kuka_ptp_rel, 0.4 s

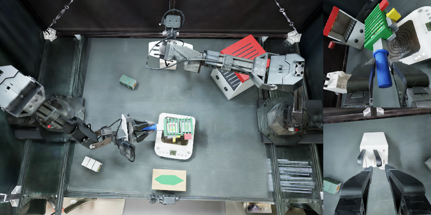R joints -14 27 -25 -32 82 84, 228 5 196, 54 -3 -84, -7 -100 -1, 19. L joints -32 6 56 -61 -57 76, -53 74 120, 28 -91 -30, -68 3 -73, 20. Camera -250 27 990, 30 1 -95, 2 -100 0

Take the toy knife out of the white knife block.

R: PTP_REL {A1 -0.07, A2 -0.37, A3 2.14, A4 -0.15, A5 -1.74, A6 -0.08}
R: GRIP(18.3)
L: PTP_REL {A1 0.80, A2 5.74, A3 1.29, A4 6.13, A5 -3.73, A6 -8.57}
L: GRIP(0.0)
